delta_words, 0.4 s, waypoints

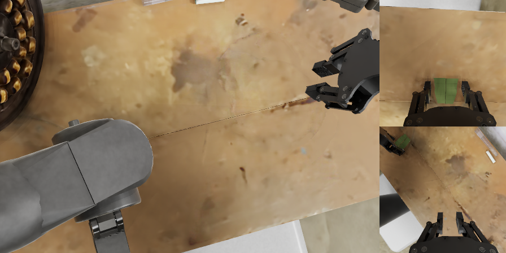R 274 684 167, -41 91 1, 37 16 92, 22. L 26 851 55, 0 100 0, -96 0 -30, 50. Camera 867, 18 97 16, 98 -18 0

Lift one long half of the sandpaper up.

R right 0 tipaway 0 L right 1 down 4 near 1 tipaway 0 close 1
